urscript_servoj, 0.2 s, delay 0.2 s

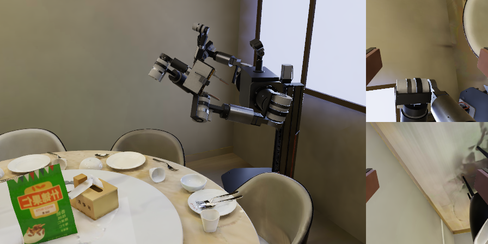R joints 13 46 47 -109 101 132 -112, 449 -440 308, 32 0 -95, 1 100 0, 74. L joints -14 87 40 39 -30 134 10, 400 646 429, -85 21 -48, 51 11 -86, 74. Torso joints 406. Base. Head 0 28. Camera 636 2178 843, -4 -94 -34, -100 4 0
servoj([0.2185, 0.8103, 0.8186, -1.8991, 1.7703, 2.3013, -1.9475]) # right
rq_move(0) # right
servoj([-0.2525, 1.5223, 0.7028, 0.6890, -0.5207, 2.3464, 0.1826]) # left
rq_move(0) # left
set_torso([0.406])
set_base([0.000, 0.000, 0.0000])
set_head([0.0006, 0.4914])

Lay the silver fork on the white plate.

set_base([0.009, -0.015, -0.0395])
